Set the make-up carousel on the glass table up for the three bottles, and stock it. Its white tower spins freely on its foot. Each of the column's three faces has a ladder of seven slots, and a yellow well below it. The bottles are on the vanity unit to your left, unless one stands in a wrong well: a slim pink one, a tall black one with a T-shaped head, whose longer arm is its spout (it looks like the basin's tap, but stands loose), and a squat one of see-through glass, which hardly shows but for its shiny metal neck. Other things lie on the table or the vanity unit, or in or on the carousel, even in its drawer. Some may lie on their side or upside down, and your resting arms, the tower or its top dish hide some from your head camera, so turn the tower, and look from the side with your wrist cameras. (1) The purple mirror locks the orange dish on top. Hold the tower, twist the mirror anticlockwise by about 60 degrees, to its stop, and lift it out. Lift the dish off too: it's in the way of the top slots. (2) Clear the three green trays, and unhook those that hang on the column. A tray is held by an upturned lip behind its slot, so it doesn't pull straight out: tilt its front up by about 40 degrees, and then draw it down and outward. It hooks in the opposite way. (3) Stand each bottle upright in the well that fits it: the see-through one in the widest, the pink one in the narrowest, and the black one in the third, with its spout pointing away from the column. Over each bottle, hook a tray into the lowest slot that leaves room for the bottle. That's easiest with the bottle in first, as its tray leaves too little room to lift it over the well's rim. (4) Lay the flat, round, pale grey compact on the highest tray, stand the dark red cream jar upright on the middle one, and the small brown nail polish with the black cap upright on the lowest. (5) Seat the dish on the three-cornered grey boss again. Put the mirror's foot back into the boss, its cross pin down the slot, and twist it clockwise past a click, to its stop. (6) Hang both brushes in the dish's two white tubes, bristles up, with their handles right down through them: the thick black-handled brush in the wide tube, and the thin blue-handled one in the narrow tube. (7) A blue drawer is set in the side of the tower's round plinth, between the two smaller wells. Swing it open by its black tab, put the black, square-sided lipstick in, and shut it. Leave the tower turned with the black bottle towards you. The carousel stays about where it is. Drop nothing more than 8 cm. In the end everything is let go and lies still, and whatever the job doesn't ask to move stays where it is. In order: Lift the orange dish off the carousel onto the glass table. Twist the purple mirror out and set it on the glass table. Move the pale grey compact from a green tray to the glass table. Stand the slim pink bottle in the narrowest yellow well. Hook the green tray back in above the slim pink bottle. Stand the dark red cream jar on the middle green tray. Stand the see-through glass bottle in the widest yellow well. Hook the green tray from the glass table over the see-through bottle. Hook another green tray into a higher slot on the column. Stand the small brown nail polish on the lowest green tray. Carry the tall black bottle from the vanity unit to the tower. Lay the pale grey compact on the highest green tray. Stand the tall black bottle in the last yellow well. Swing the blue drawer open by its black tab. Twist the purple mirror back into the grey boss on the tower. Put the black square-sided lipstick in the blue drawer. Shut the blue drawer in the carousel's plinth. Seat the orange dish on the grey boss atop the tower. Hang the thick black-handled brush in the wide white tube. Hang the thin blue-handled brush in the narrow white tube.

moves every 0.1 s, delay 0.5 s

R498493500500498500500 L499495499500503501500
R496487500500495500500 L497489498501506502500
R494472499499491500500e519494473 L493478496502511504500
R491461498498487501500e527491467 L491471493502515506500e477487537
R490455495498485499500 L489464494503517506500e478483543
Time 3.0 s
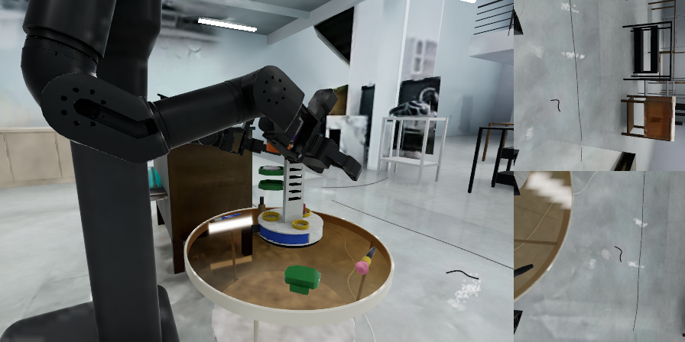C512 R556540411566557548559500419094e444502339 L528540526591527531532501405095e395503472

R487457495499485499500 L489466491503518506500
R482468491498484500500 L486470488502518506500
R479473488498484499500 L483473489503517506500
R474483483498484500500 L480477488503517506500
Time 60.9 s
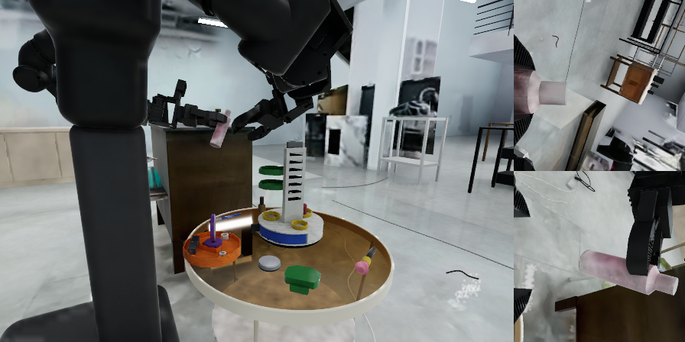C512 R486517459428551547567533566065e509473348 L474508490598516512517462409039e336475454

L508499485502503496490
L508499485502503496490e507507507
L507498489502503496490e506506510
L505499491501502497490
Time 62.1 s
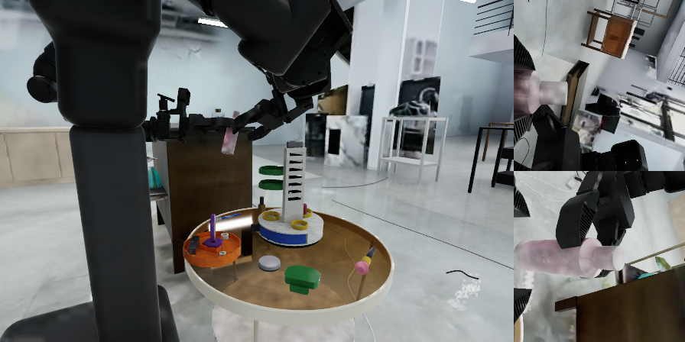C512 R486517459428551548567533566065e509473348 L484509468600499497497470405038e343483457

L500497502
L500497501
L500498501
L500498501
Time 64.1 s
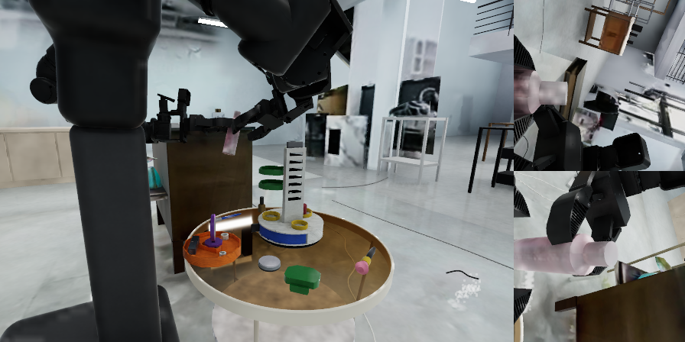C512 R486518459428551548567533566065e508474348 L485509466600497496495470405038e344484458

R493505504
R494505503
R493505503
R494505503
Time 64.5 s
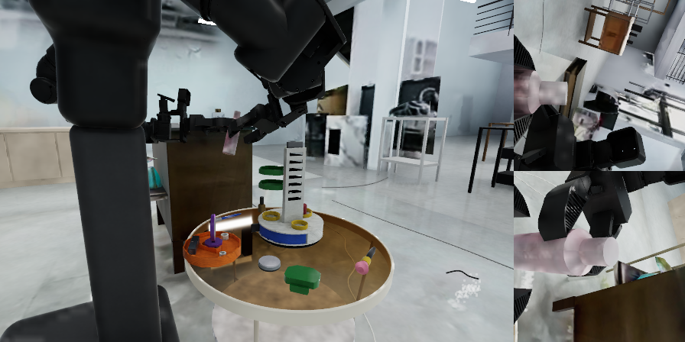C512 R482521462428550548567533567065e507476351 L485509466600497496495470405038e344484458

R494504503
R496503502
R497503501
R497503502
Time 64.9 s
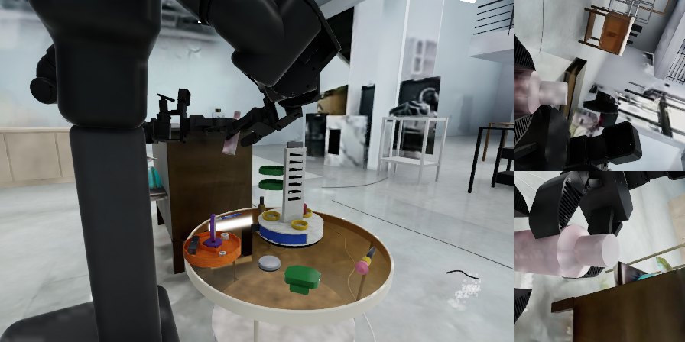C512 R480523463428550548567533567065e506477352 L485509466600497496495470405038e344484458

R497502501501500500461
R499501500501500500461
R500501499500500500469
R501501499500500500487
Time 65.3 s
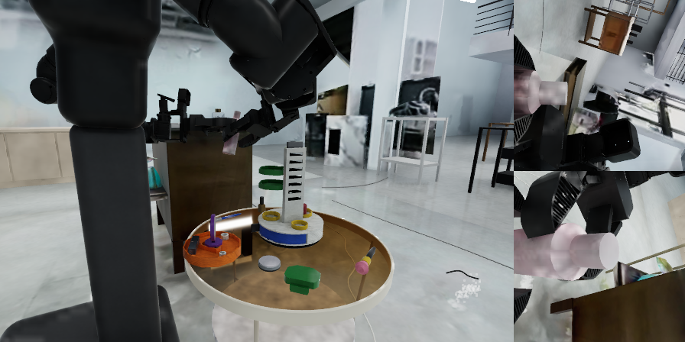C512 R478524465428550548567533567065e505478353 L485509466600497496495470405038e344484458

R501500499500500500488
R501500499500500500488
R501501499500500500488
hold
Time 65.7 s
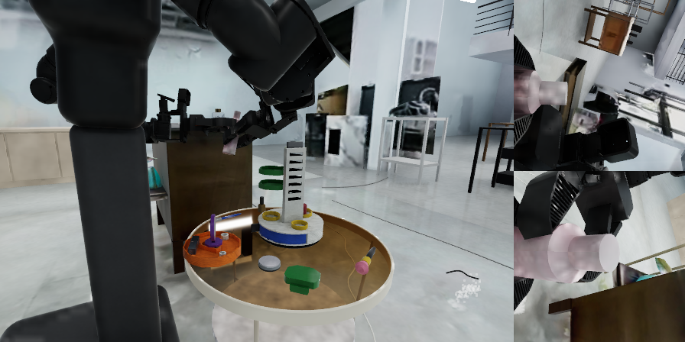C512 R477525465428549548567532567038e505478354 L485509467600497496496470405038e344484458

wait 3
L500500500500500499525
L500500500500500499525
L500501500500500500521
L500503499500501501509
L500503499
L500503499
L500503499
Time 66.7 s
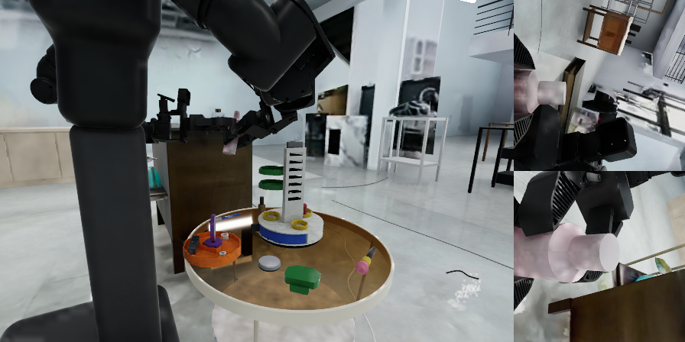C512 R477525465428549548567532567038e505478353 L485508467600496496495471405047e344484458

L500503499
L495502500
L491502500
L478503501
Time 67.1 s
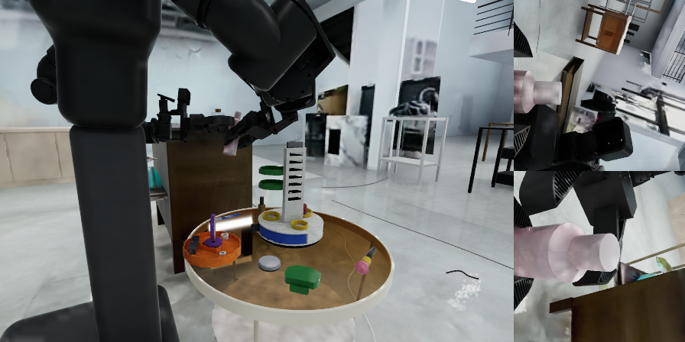C512 R477525465428550548567532567038e505478353 L485508467600496496495471405062e344484458

L467503501
L475504501
L495515496502500501532
L507522491505502499532
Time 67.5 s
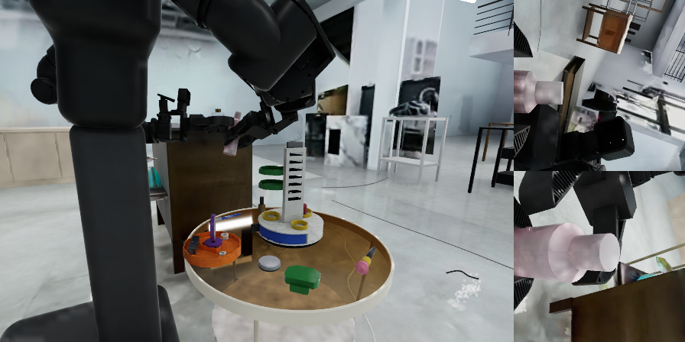C512 R477525465428550548567532567038e505478353 L484508467600496496495471405062e344483458

L517527488506502499526
L523527489506502499511
L523523490505502498500e526523504
L523523490505502498500e527521508
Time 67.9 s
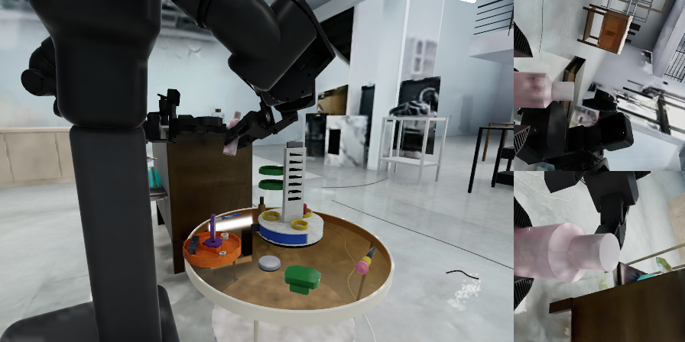C512 R477525465428550548567532567038e505478353 L476510467600496495494472404065e340479458

L524525489506502499500
R498498501 L524525489505502499500
R498498501 L524523490505502498500
L523524489505502499500e532516509
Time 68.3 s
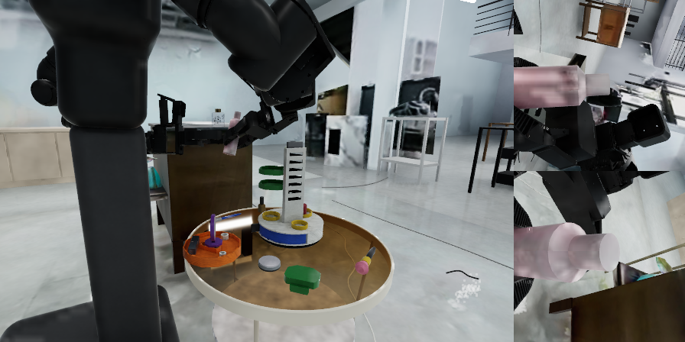C512 R477525465428550548567532567038e505478353 L482519463600495492491480402095e347487456

L522522490505502499500e530514513
R502502500 L513514493504502499500
R502502500 L511511494503501499500
R502501500 L511511494
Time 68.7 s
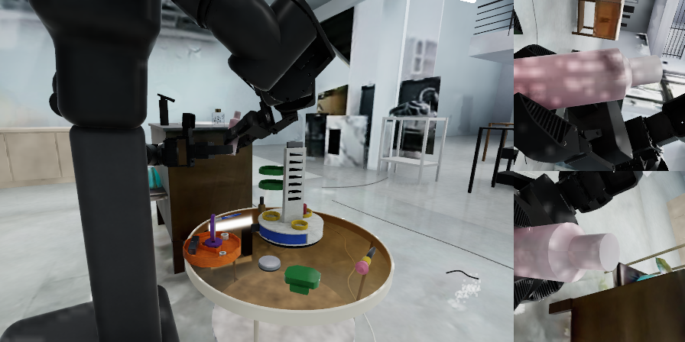C512 R477525465427549548567532567038e505478353 L491529459599494488488488402095e359495458

R502501500 L512511495502501500500e518505510
R502501500 L509509495e515504514
R502502500 L507507496502501499500
R502502500 L505506495
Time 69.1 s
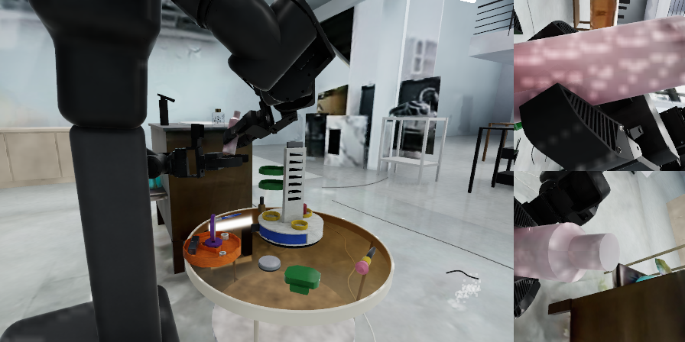C512 R477524465427549548566532567038e505478353 L498536456599493485485494401095e368499461

L505506497501501500500
L505505497502501500500e510502508
L505505496e511501510
L504505496
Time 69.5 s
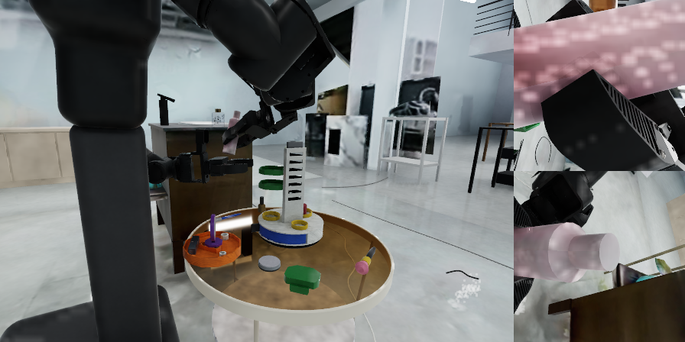C512 R477524465427549548566532567038e505478353 L502540454599493484484497401095e375501463

L502503497
hold
hold
hold
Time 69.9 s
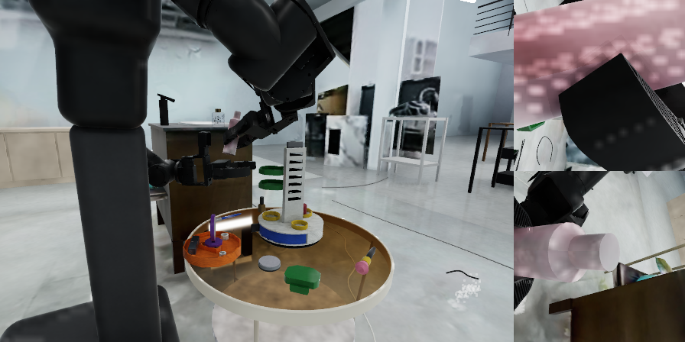C512 R477525465428549548567532567038e505478353 L504542453598493483483499401095e379502464

hold
hold
hold
R502500495 L504499499
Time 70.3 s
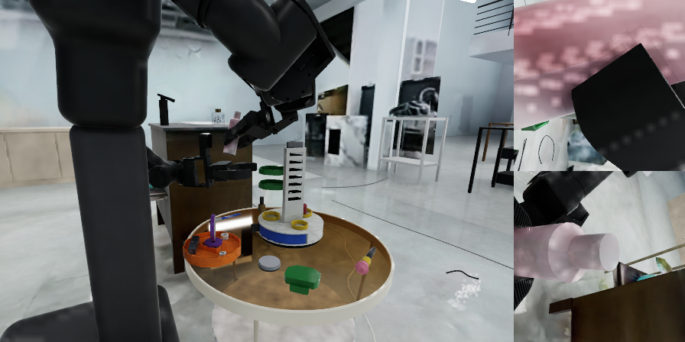C512 R477525465428550548567532567038e505478353 L505543452598493483483500402095e381503466

R504500489 L508498497
R509500477 L517498495
R511499472 L521498495
R510499476 L518498497e516501508
R507499481 L512499498e513500511
R505498484 L509501497
R506499485 L507501498
R504499488 L506501499
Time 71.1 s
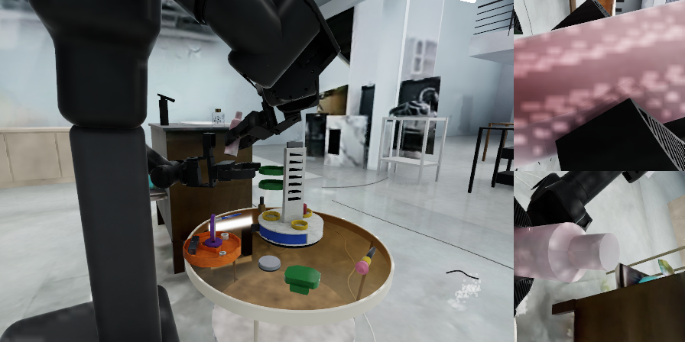C512 R480525459428550548567532567038e505478349 L509542451598493483483499401095e383503465

R504499490 L505500499
R503499492 L505500499e507499509
R503499492 L504501499e507499510
R503499492 L503501499
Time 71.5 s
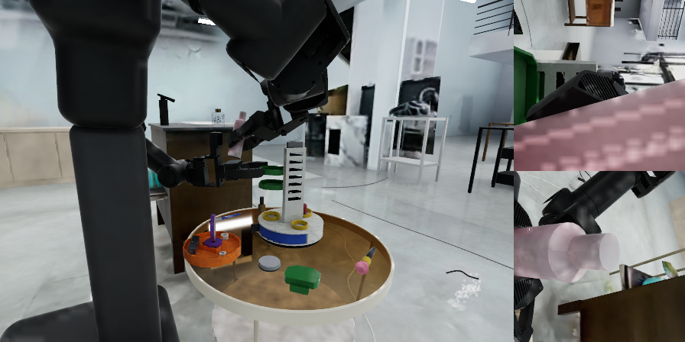C512 R483525452428550548567532567038e506476341 L514542450598493483483500401095e388504467

R502499495
R501499498 L503500501
L504500500
L503500500501500500468
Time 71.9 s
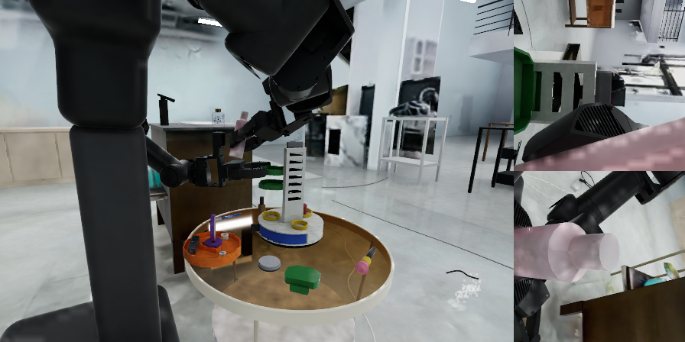C512 R484525448428550548567532567038e506475338 L516542449598493484483499401095e390504468

L501501499500500500468e504499505
L500502500500500500472e503499505
L500501500501501500484
L500501500501501500486
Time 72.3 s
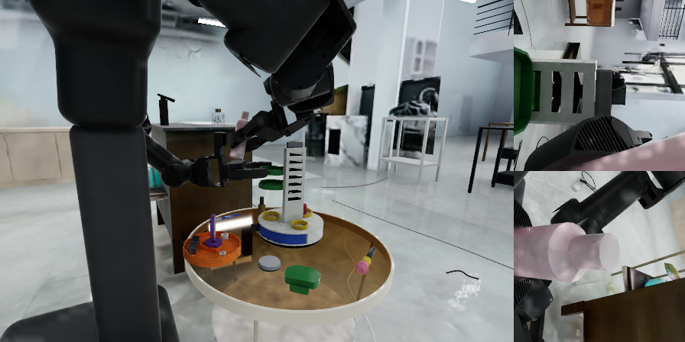C512 R485525447428550548567532567038e505475337 L517542449598493483483500401095e391504469

L499501500500500500486
L500501500500500501486
hold
hold
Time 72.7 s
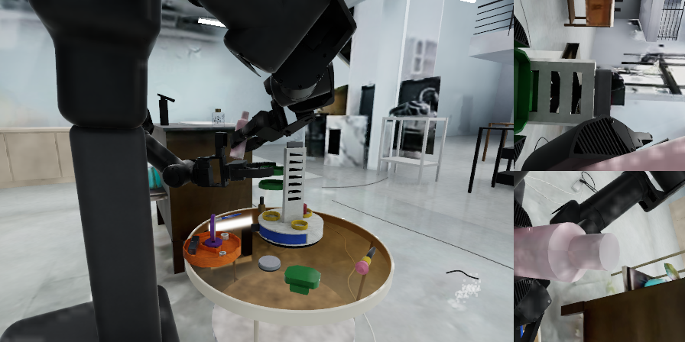C512 R485525446428550548567532567038e505475337 L518542449598492483483499401078e392503470

hold
hold
R504502493499503499490
R508504487498506499490 L499501500501500502490
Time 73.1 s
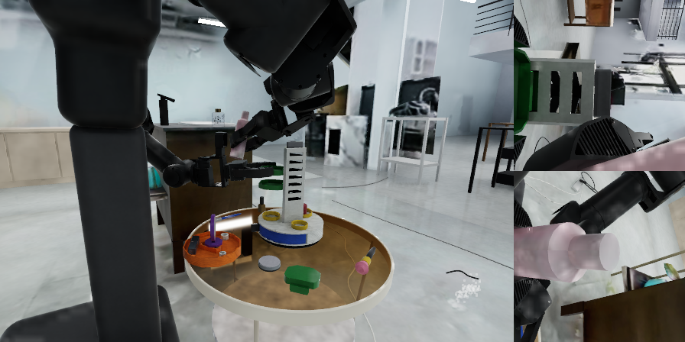C512 R485525446428550548567532567038e505474337 L518542449598493483483500401078e392503470

R515509478497510498490 L499500500501500503490
R519512475497512497490 L499499500501500504490
R518512476497511497490 L500499500501500504490
R519515482499511497490 L499499500501500505490
R523519486500513496490 L499498500501500506490e490495515
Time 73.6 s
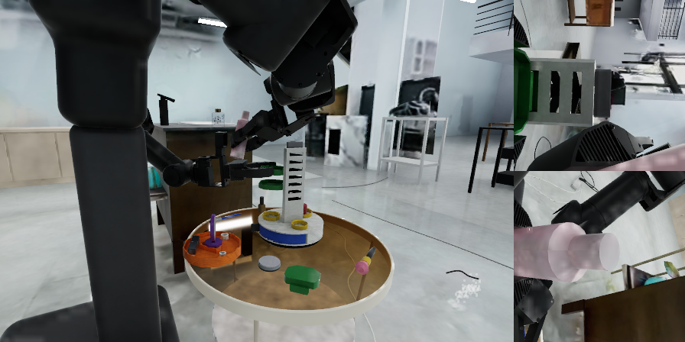C512 R485525446428550549568532566038e505474336 L518542449598493483483500401078e392503471

R522520487500512496490 L499498500501500506490e491495515
R523521487501512496490 L499498499501501507490
R526523488501513496490 L499497499501501508490
R524524487500512496490 L499496500502500508490
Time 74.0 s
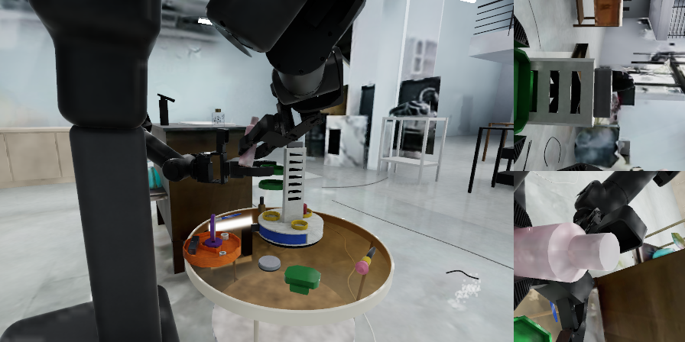C512 R493530436440555558579531552038e502471323 L518541449599499483483500401078e388502474

R524522489500512496490 L499495500502500508490
R526523488501513495490 L499495500501500509490
R525523487501512496490e487507493 L499495500501500509490
R524524487500512496490e487509495 L500495500502500509490
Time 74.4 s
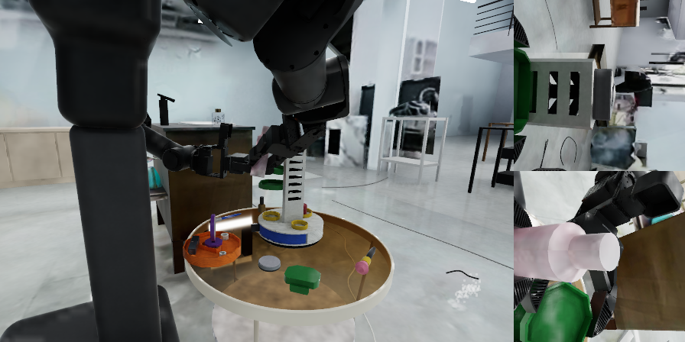C512 R503537431455557569589525538038e498470316 L518541449598509483483500401078e385501479

R526524490501513495490 L500496500502500509490
R522521491501512496490 L501496500502501508490
R522523498502512495490 L501496500502501509490
R525524508504514494490 L501495501502500511490
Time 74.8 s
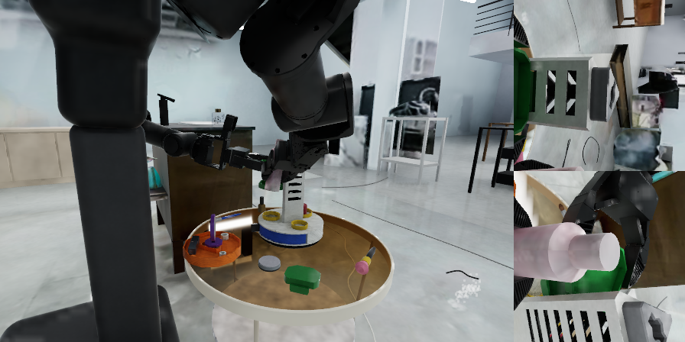C512 R513546427471558576596519522038e494471313 L518540449596522484483500401078e382498483

R517519508503510496490 L501496501502500508490
R513517513504509496490 L501496501502500507490
R517516523506510494490 L500497501502500509490
R512518526505510496490 L501496501502500508490
